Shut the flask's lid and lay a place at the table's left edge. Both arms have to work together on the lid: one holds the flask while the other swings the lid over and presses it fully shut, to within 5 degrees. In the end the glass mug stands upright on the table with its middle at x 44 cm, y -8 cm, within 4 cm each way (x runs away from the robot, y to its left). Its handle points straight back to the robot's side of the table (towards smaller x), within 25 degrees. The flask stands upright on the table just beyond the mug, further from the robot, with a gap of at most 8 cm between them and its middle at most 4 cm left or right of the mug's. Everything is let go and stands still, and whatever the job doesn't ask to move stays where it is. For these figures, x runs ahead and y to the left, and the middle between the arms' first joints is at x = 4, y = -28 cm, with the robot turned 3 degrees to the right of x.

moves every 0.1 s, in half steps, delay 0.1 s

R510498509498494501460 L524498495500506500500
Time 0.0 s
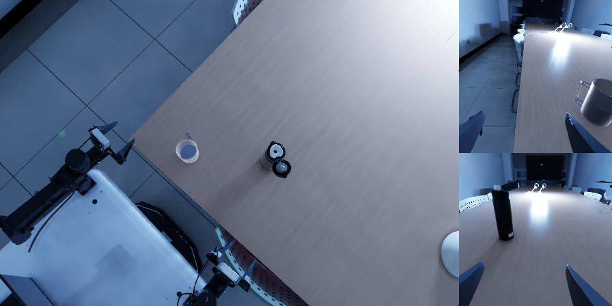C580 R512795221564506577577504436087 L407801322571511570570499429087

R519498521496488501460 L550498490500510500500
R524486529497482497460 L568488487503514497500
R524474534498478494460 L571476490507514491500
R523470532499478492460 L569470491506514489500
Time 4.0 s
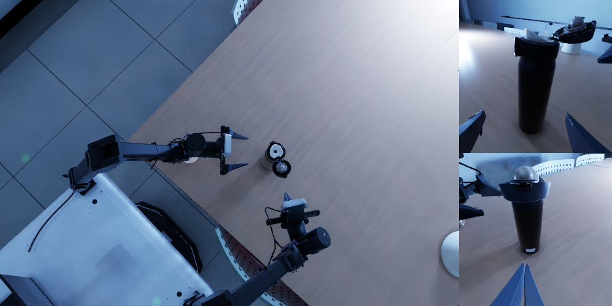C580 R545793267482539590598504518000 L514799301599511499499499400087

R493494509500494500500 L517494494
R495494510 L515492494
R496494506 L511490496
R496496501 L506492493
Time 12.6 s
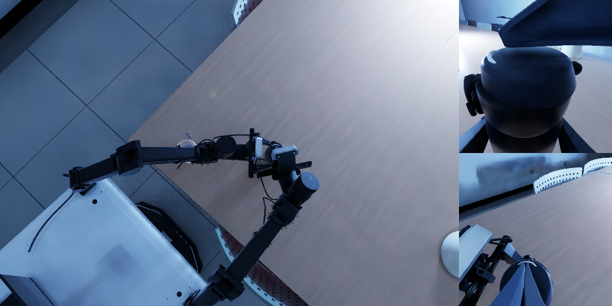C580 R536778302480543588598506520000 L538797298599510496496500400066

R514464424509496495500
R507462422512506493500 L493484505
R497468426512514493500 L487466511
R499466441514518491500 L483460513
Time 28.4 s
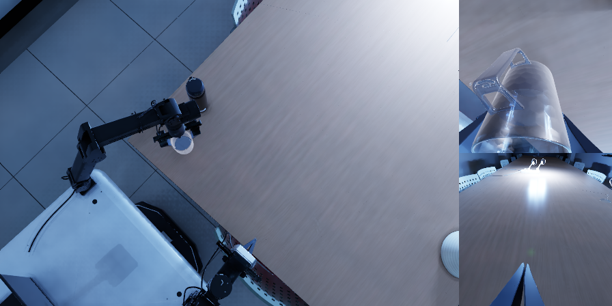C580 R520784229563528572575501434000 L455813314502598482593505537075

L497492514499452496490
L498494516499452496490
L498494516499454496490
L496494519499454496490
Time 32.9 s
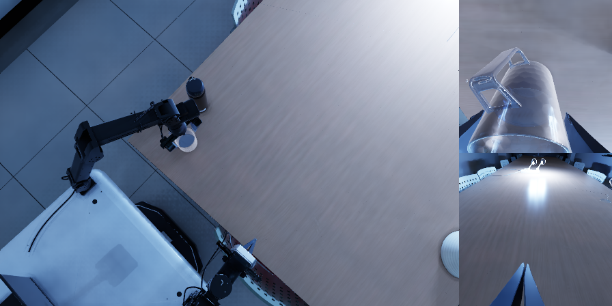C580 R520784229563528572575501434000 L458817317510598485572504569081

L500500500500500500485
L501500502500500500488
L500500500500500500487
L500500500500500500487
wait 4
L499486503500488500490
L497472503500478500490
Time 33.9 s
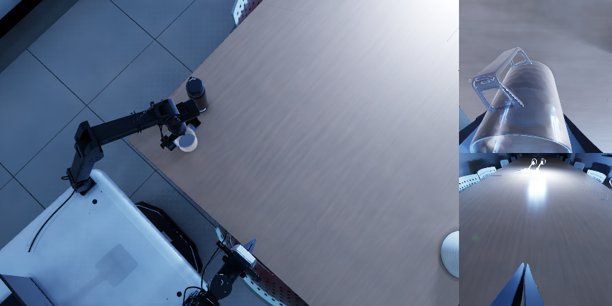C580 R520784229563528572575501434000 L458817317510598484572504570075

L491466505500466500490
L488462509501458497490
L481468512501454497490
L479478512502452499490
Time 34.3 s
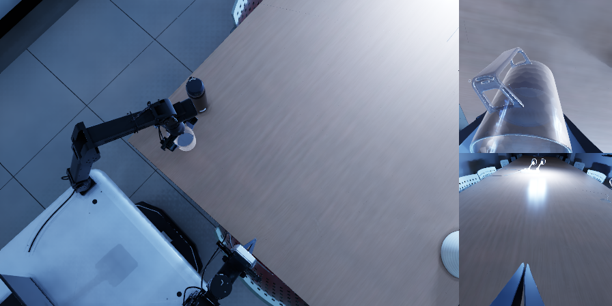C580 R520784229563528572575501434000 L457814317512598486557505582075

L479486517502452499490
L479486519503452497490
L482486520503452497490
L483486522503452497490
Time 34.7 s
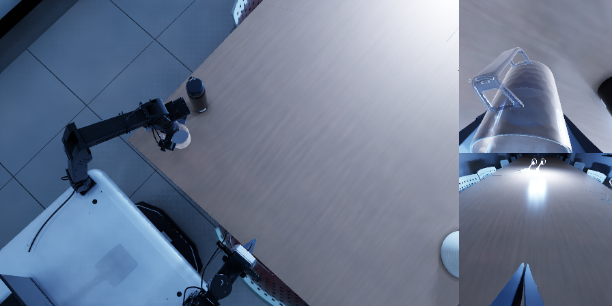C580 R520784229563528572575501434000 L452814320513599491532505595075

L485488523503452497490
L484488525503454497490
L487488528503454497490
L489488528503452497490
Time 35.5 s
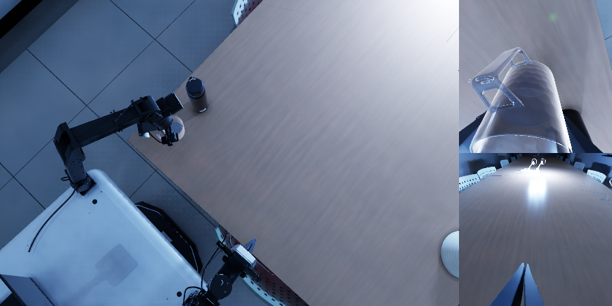C580 R520784229563528572575501434000 L447814329515599501477502597075

L495494519503468497490
L498498511503482497490
L499502509503490497490
L499504509503492497490
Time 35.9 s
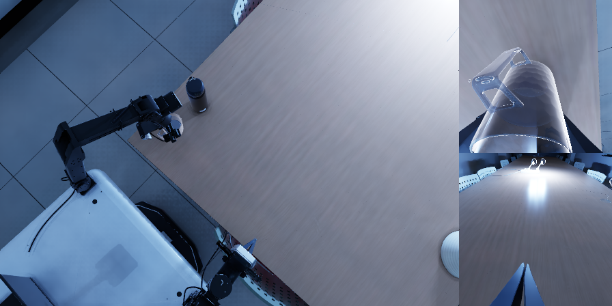C580 R520784229563528572575501434000 L445816331514599504461502592075

L502502510503494497490
L502504510503494497490
L500508511503494497490
L499508509504494499490
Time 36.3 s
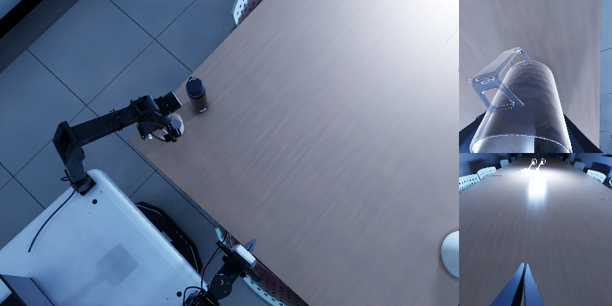C580 R520784229563528572575501434000 L446817332516599505459502591075

L498506507
L496506506
L496506506
L496506506
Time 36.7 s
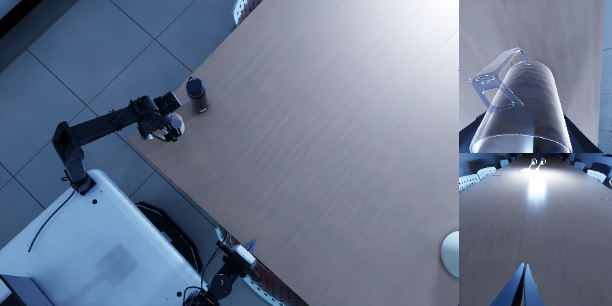C580 R520784229563528572575501434000 L446817332517598505458503591075

L496506506
L496506506
L496506506
L496506506
L496506506503498501514
L496506506503498501512
L496504506501498502510
L499498503
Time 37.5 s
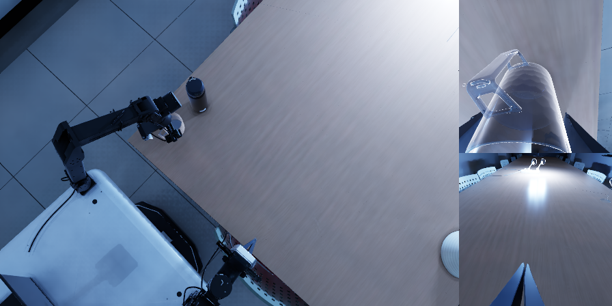C580 R520784229563528572575501434000 L446818333516599506457501590085

hold
hold
hold
hold
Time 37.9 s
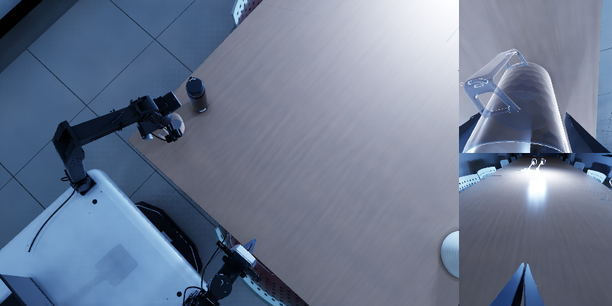C580 R520784229563528572575501434000 L445818333516599506457501590086

hold
L497484499
L495468498
L492444497502500495500
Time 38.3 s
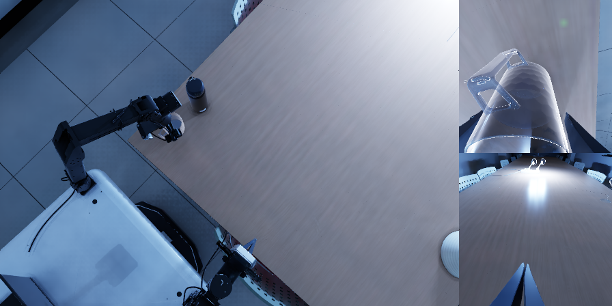C580 R520784229563528572575501434000 L445817333515599506457501590086

L490428495505500492500
L484420487511500483500
L477418479513500478500
L467424470513500478500
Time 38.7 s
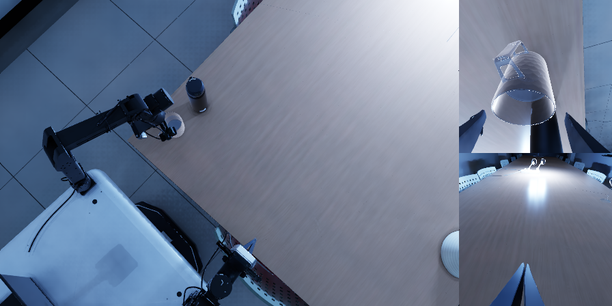C580 R520784229563528572575501434000 L443804332522597510457500590086

L465430464514500480500
L477460474508500488500
L495484491502500495500
L500504500
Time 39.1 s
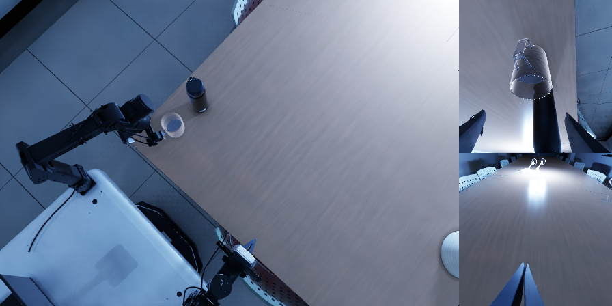C580 R520784229563528572575501434000 L437792327533593517456499590086

L502504499
hold
hold
hold
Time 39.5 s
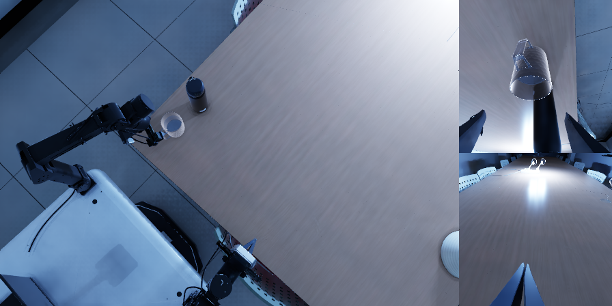C580 R520784229563528572575501434000 L437792327532593517456499590086

hold
hold
hold
hold
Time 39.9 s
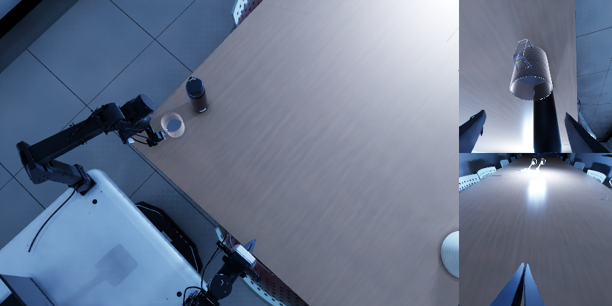C580 R520784229563528572575501434000 L437793327532593517457499590086

hold
hold
hold
hold
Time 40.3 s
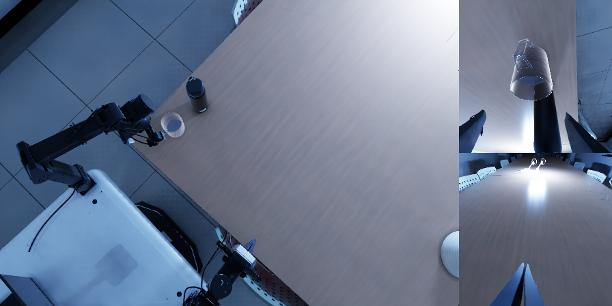C580 R520784229563528572575501434000 L437793327533593517457499590086

done
